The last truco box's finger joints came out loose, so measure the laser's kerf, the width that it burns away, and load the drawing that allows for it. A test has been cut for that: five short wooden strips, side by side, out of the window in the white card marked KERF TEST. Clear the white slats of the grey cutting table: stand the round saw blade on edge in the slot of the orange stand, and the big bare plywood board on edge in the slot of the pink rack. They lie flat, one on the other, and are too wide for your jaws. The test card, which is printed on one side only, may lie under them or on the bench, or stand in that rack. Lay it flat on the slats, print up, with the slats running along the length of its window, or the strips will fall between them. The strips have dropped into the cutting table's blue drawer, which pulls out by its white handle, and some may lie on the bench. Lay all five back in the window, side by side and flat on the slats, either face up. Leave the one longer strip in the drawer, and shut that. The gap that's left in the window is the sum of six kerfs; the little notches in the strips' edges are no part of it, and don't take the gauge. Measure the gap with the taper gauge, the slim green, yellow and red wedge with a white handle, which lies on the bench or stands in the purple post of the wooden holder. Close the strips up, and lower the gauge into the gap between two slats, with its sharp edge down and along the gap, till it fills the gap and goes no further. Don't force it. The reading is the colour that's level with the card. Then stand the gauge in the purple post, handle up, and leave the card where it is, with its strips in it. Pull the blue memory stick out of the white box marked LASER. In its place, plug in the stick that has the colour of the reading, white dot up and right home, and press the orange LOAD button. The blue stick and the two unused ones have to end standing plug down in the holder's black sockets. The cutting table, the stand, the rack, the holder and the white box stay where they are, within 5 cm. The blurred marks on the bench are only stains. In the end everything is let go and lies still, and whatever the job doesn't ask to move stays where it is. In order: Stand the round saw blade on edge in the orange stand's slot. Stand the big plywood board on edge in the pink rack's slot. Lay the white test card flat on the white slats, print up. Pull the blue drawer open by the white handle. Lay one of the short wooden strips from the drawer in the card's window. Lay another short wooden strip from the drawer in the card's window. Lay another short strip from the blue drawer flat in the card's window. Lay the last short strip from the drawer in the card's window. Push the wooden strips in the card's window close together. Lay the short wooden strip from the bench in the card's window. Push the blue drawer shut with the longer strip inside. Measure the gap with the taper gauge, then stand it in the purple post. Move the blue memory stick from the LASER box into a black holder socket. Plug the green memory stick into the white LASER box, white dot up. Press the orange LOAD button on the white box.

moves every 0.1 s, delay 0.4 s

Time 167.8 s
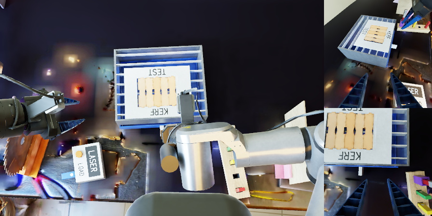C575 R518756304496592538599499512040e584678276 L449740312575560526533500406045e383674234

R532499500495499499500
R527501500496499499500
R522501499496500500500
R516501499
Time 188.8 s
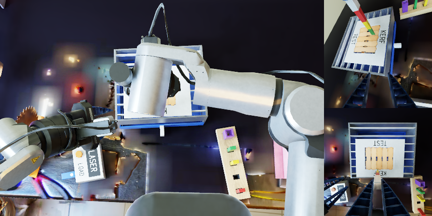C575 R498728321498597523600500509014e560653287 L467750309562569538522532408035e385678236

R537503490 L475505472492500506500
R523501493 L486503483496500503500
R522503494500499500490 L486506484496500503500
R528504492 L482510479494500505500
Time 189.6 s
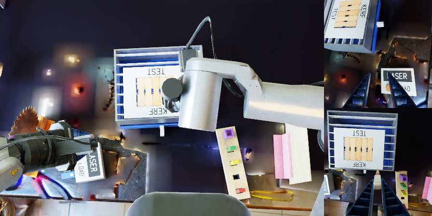C575 R519729314497597522599500513014e582654282 L451753293551582526519519404035e380664231

R536511490 L478522476492499506500
R523508492 L487513485495500504500
R521508493499499500490 L489513487496500503500
R523510492 L488516485495500503500
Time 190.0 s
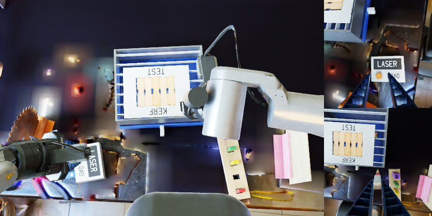C575 R529731311496597523599500515014e592654277 L445758286545587520518512402035e379661229

R527511492e520505482 L486517484494499504500
R521509493499500499490e516505485 L489513488496499503500
R515506495 L493509491497500502500
R512507496 L497509493
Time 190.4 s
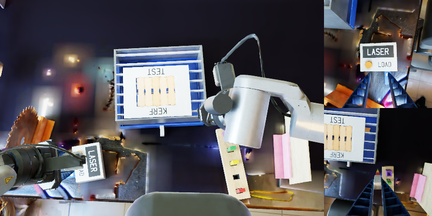C575 R538734308496597523599501517014e600654271 L438764279540591513518506402035e379661229

R509508497 L500509497
R508508497500499500490 L500508498499500501500
R507507497 L500506498
R506506497 L501505499
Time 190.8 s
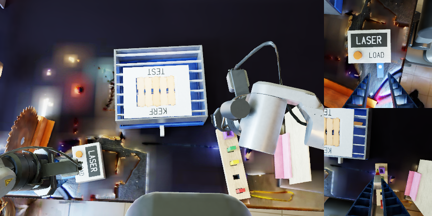C575 R546737306496598522599500517014e606655266 L434770274536593508518501402035e379663228

R506506497 L501505499
R506505498 L501505499
R506506498 L501505499499500500500
R504504498 L501503500
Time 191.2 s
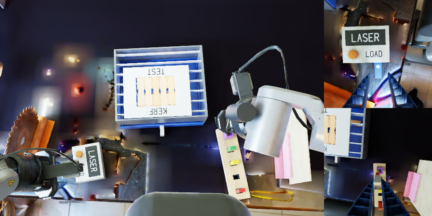C575 R548739305496597522598500518014e608655264 L434773273534594507518500402035e380666228

R503502498
R502501499
R502501499
R502501499
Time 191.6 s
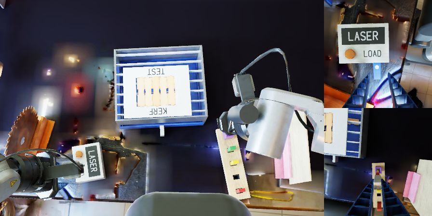C575 R549741305495597522598500518014e609656263 L433775273534594506518500402035e380667228

hold
hold
hold
hold
R500502499
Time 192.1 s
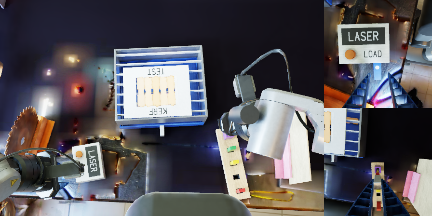C575 R550741305496597522598500518014e609656263 L434775273534594506518499402035e380668228

R500505498
R500505498
R499505498
R499505499
R499507499
R499505500
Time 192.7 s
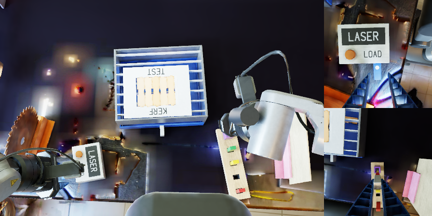C575 R550743304496597522598500518014e609656263 L434775273534594506518499402035e380668228

R499505499
R499505500
R499507499
R499505500
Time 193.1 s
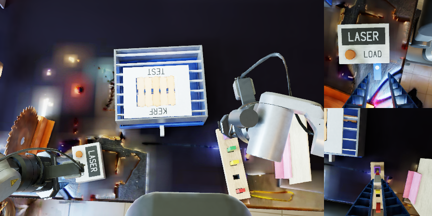C575 R550745304496597522598500518014e609657263 L434775273534594506518499402035e380668228

R499505500
R499505500
R499507499
R499505500
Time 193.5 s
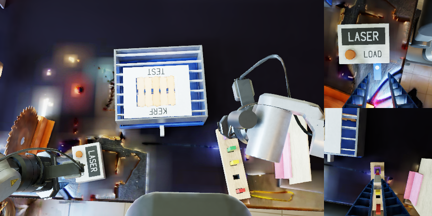C575 R550747304496597522598500518014e609658263 L434775273534594506518499402035e380668228

R499505500
R499505500
R499507499
R499505500
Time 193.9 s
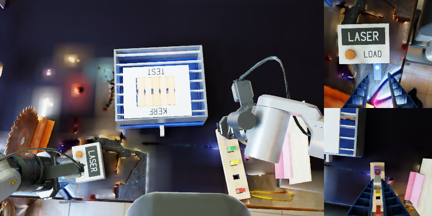C575 R550749304496597522598500518014e609659263 L434775273534594506518499402035e380668228

R499505500
R499505500
R499506499
R499505499
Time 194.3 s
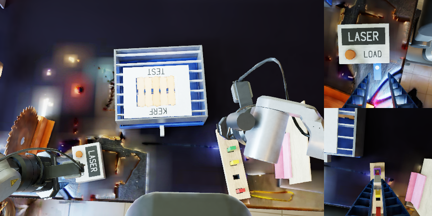C575 R550751304496597522598500518014e608660263 L434775273534594506518499402035e380668228

R499505500
R499506500
R499507500
R499505499
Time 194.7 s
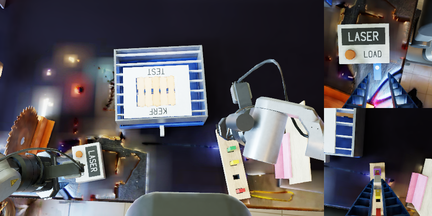C575 R550753304496597522598500518014e608662263 L434775273534594506518499402035e380668228

R499504500
R499505500
R499507500
R499507499
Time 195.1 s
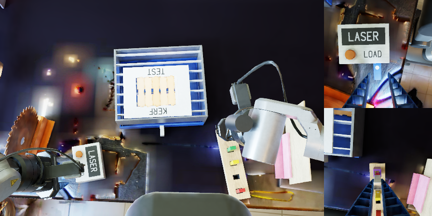C575 R550755304496597522598500518014e608663263 L434775273534594506518499402035e380668228

R499507499
R499505500
R499503500
hold
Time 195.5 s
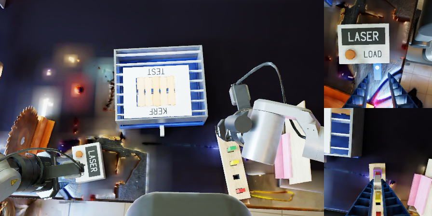C575 R550757304496597522598500518014e607664263 L434775273534594506518499402035e380668228

hold
hold
R499500500500500500518
R500500500500500500518
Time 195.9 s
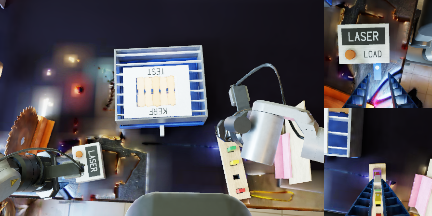C575 R550758304496597522598500518014e607665263 L434775273534594506518499402035e380668228

R500500500500500500514
hold
hold
hold
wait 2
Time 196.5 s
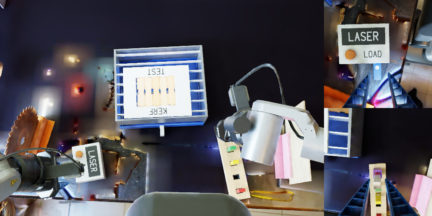C575 R550758304496597522598500518030e607665263 L434775273534594506518499402035e380668228

hold
hold
hold
L502506501
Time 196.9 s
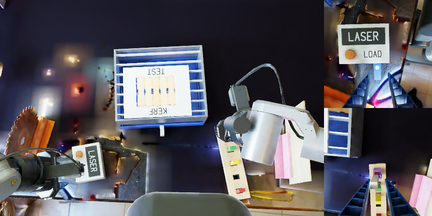C575 R550758304496597522598500518030e607665263 L434775273534594506518499402035e380668228

L503511502
L502511501
L501509501
L501508501
L501507500
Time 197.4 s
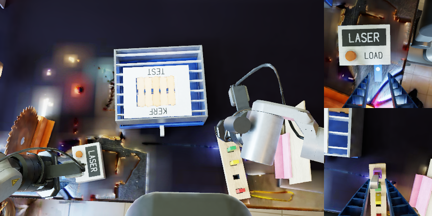C575 R550758304496597522598500518030e607665263 L434776274534594506518500402035e381669228

L501506500
L501506500
L501506499
L501506499
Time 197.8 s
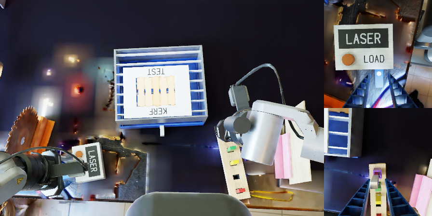C575 R550758304496597522598500518030e607665263 L436779274535594506518500402035e382673229

L500504499500500501494
L499502499500500501494
L499501499500500500488
L500500498500500500488
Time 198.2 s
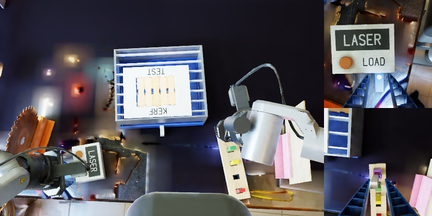C575 R550758304496597522598500518030e607665263 L436782275535594506518500402035e382675229

L500500498500500500488
L499501499499500500489
L499501499499500500490
L499500499500500500494
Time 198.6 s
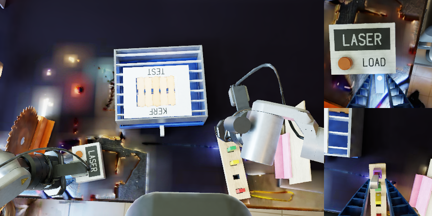C575 R550758304496597522598500518030e607665263 L436782275534594506518500402024e383676229

L499500499500500500494
L499501499500500500494
L499501499500500501504
L499500499
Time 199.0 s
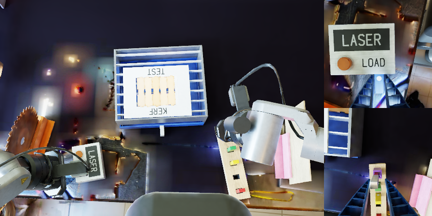C575 R550758304496597522598500518030e607665263 L437782275534594506518500402018e383676229

hold
hold
hold
hold
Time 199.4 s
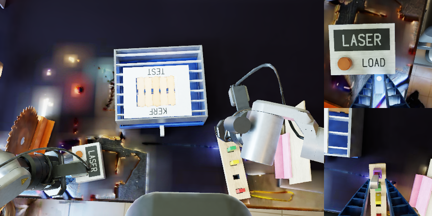C575 R550758304496597522598500518030e607665263 L436782275534594506518500402018e383676229

L497501499
L496501499
L494501498
L493501498
L495501499
L497500499
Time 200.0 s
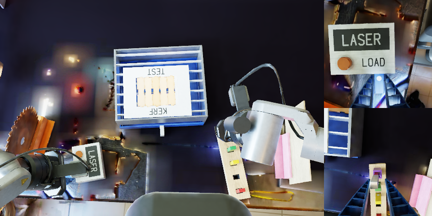C575 R550758304496597522598500518030e607665263 L436782274534594506517500402018e383676229

hold
hold
hold
hold
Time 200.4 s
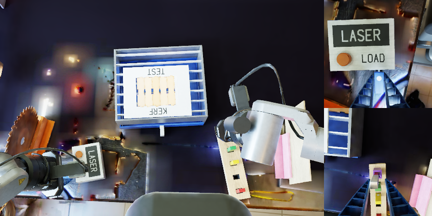C575 R550758304496597522598500518030e607665263 L435782274534594506518500402018e382675229

L497501499
L495501499
L493499499
L492497499
L496484502499498500500
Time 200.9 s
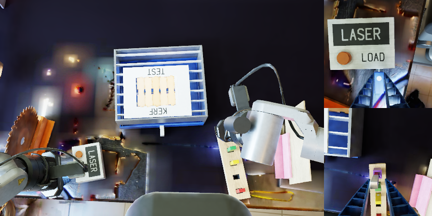C575 R550758304496597522598500518030e607665263 L434782274534594506518500402018e382674229

L501472504498497500500
L511471510495492501500
L518474514491487503500
L524475518491486503500
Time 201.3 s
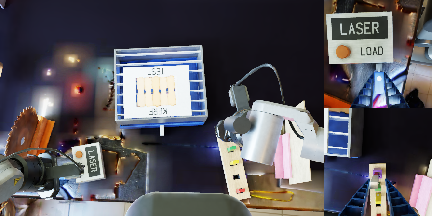C575 R550758304496597522598500518030e607665263 L432781273534594505518499402018e382672229

L525475519491486502500
L524475518491486502500
L523475518491486502500
L523475518490486502500
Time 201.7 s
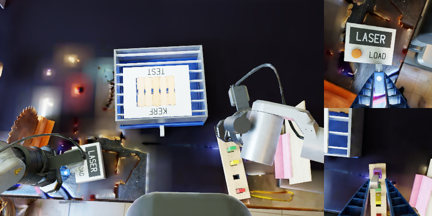C575 R550758304496597522598500518030e607665263 L436771275530595499534489407018e382669233

L523476518490486502500
R500486500 L524477519491486502500
R500472500 L524479518490485502500
R492470506504496497500 L525481517490486502500e518493535
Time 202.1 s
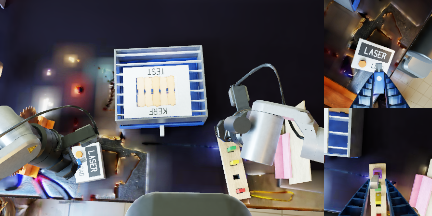C575 R550758304496597522598500518030e607665263 L445761281527596491554477419018e386673243

R484477507506492493500 L525483517490486503500e519488535
R474484505507488492500 L524485519491486502500
R470487505508486491500 L526486518490486500500
R470489504508486490500 L526488518490485497500
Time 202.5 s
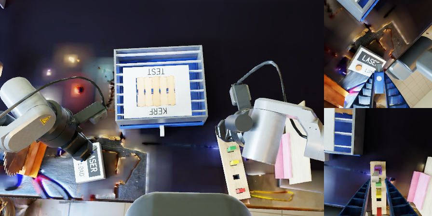C575 R550752303497598522598499518030e607662264 L454752286527594481571467438018e392676255

R470489504508486490500 L528490518491485495500e516493519
R470489504509486491500 L528492518491485494500e515492517
R470489504509486492500 L526494519491485494500
R470489504510486492500 L528496519490485494500
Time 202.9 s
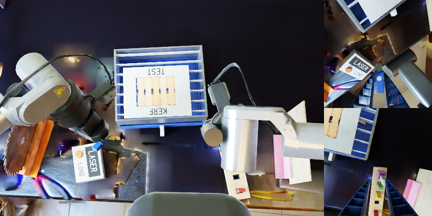C575 R541746305505595531593484533030e598663272 L464747293531591473583461461018e400675266

R471489505510486491500 L530497520491485494500
R471489504510486492500 L531497520491485494500e517500513
R471489505511486493500e461487512 L530498520491484493500e517500511
R471489504512486494500e460483510 L526500518491484495500
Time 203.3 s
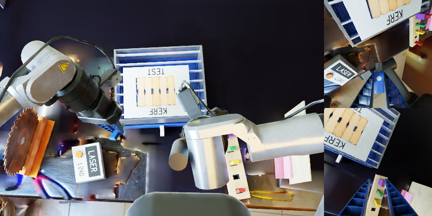C575 R529742307510589544582467547030e584664280 L475744299544584469585450486018e407674272

R471488506513486494500 L526500516490485494500
R472489505512487493500 L524500515491485494500
R472489505512487493500 L522500515491484494500
R483493503507492497500e476485501 L521500513492487494500
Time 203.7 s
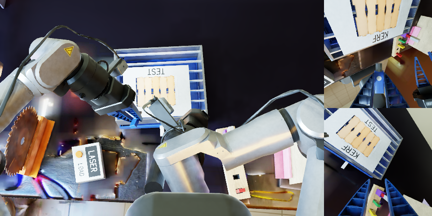C575 R517738309509580559568452556030e569663285 L487743307559575469581442513018e414676276

R495497501502497499500e487482501 L521500512495490495500
R500497503 L518499511497493496500
L514499509497494497500e508500504
L508499506498497498500e505497504
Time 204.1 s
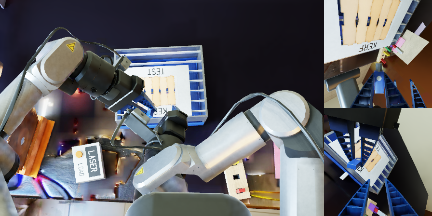C575 R506734311504570572553438558030e556660287 L496743313571566474570440538018e418680277

Re495490500 L506500504499497498500
Re494489500 L507500505498495497500
R500498502 L508500503498495497500
L507499504499496498500
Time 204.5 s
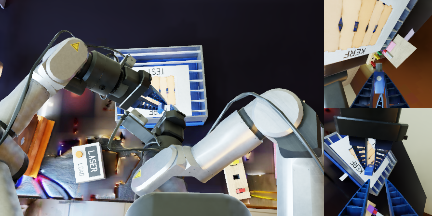C575 R506734311503569573552437558030e553656287 L503743316577560478562438548018e422682277

L507499503499497498500
L507499504499496497500
Re496493500 L507499503498496497500
Re495493500 L505499502499497498500
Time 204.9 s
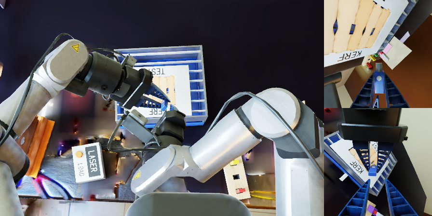C575 R506734311503569573552437558030e552654287 L505743318580558481558438553018e422683277

L504499502
L502499501
hold
hold
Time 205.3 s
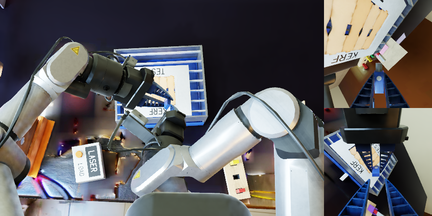C575 R506734311503569572552437558030e551653287 L507743319582555484553437557018e422685276

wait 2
R500505504
R499509507
R500509507
R500508505
R500506505
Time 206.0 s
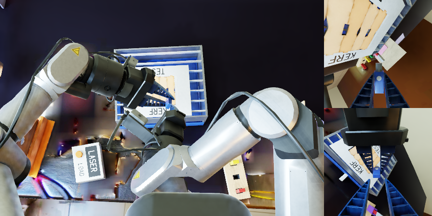C575 R506734312503569573552437558030e551652287 L507743319583554485552437557018e422685276

R501506504
R501504502
R501504503e505510500
R500504504e506511500
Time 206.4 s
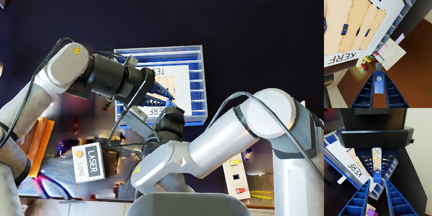C575 R505737315503568573552437557030e551653287 L508743319583554485552436557018e422685276

R502505504
R501503503
R501501502501501500470
R501501501501500500470
